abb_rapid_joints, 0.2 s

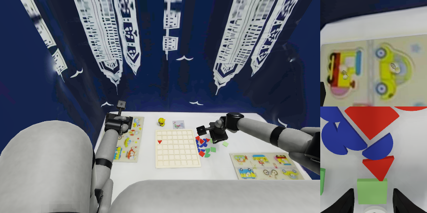R joints -28 36 -51 -75 -31 21 -57, 490 -234 13, 0 0 -100, 100 5 0, 34. L joints 6 15 0 -96 -1 41 1, 581 286 69, 71 16 -69, -2 -97 -24, 89. Torso joints 708. Base. Camera 65 61 703, 70 0 -71, 0 -100 0
T_ROB_R: MoveAbsJ [-27.6,36.4,-51.1,-75.1,-31.0,20.6,-57.4], vmax, fine, tool0;
T_ROB_R: g_MoveTo 34.5;
T_ROB_L: MoveAbsJ [5.8,14.7,-0.5,-96.4,-1.1,41.3,0.8], vmax, fine, tool0;
T_ROB_L: g_MoveTo 89.4;
Set_torso [707.9];
Set_base [0.0,0.0,0.0];

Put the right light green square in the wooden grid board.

T_ROB_R: MoveAbsJ [-27.6,36.3,-51.1,-75.0,-31.0,20.6,-57.4], vmax, fine, tool0;
T_ROB_R: g_MoveTo 17.3;
T_ROB_L: g_MoveTo 89.3;
Set_base [-0.2,-0.3,0.0];
